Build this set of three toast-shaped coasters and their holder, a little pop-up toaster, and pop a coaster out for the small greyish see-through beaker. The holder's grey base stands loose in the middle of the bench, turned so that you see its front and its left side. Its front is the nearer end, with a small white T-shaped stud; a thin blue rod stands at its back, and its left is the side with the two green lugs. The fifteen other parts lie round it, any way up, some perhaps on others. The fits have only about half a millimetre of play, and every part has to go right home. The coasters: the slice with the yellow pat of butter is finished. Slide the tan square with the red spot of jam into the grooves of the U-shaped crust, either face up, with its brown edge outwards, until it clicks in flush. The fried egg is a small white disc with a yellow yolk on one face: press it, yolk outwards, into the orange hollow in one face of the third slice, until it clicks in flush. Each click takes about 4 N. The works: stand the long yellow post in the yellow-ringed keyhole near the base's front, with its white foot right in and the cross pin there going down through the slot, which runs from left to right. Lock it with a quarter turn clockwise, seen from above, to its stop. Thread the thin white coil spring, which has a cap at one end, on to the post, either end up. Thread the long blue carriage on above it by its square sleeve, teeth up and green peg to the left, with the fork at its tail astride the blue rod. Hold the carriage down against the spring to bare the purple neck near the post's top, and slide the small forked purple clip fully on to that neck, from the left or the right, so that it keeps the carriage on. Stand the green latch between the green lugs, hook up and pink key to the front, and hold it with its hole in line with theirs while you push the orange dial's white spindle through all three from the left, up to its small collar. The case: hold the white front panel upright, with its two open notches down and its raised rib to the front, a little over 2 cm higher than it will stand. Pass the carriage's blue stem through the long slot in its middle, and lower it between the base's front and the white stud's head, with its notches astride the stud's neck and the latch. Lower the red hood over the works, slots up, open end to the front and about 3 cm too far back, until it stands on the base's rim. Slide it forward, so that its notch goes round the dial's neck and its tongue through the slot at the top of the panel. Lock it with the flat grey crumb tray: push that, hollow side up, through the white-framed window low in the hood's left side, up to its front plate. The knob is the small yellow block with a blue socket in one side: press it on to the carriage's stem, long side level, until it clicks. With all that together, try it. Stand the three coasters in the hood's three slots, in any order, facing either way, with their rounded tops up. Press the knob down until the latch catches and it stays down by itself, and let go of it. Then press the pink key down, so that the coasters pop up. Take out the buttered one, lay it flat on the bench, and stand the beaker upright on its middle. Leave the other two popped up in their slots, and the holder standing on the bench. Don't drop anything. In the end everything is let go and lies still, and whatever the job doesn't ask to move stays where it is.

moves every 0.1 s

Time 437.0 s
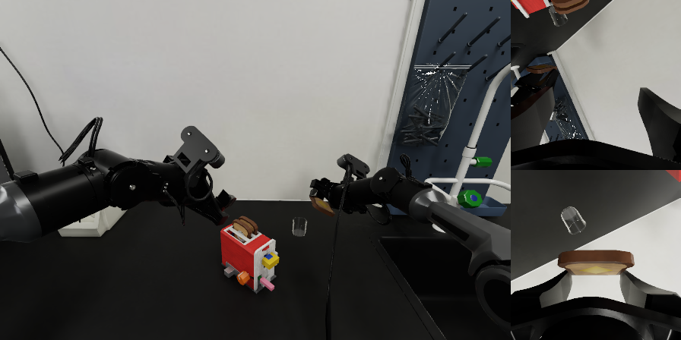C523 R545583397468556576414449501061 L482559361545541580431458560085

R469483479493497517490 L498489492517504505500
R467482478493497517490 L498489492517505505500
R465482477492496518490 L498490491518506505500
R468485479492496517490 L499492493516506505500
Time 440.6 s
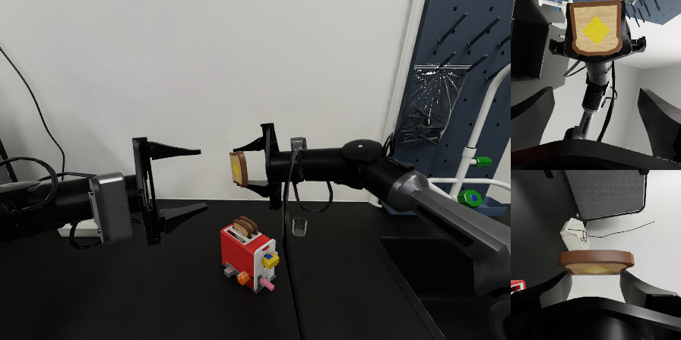C523 R492547364411523539487404526061 L481544338593502537494403523085

R492504492496494503490 L495506521494494496500
R494502494498495502490 L496503514496496497500
R497500496499497501490 L497500507498498498500
R499500498 L499499502
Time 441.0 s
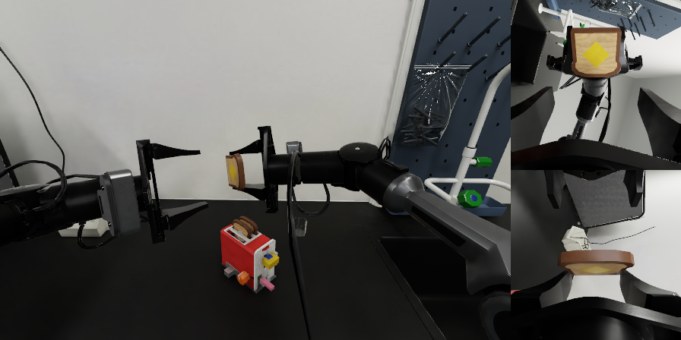C523 R490548363409522534487405529061 L480546343591501541489404527085

hold
hold
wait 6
L510499503
L520499507
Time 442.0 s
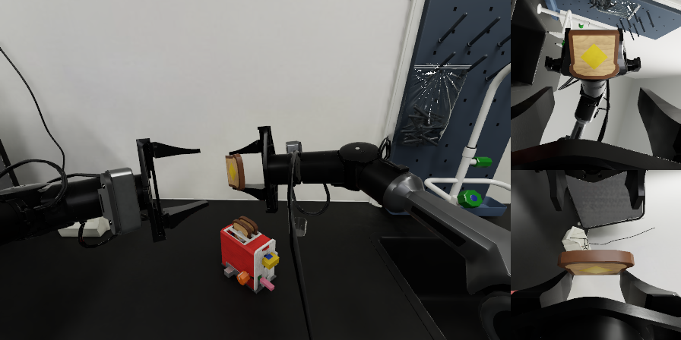C523 R490548362409522534487405529061 L481545344591501541489404527085

L524500510
L524500510
L519500509
L516499507
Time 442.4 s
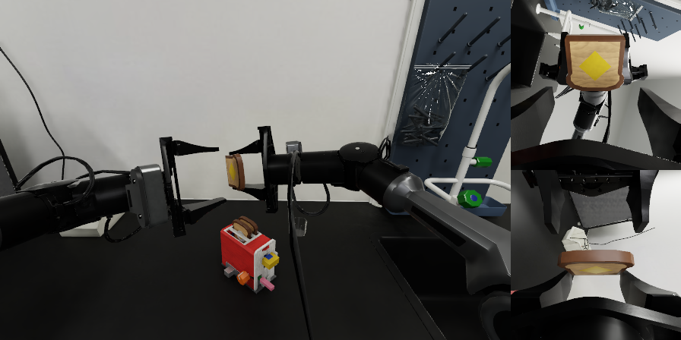C523 R490548362409522534487405529061 L488546347591502541489405528085

L514498505
L514498504
L513498504
L511497503
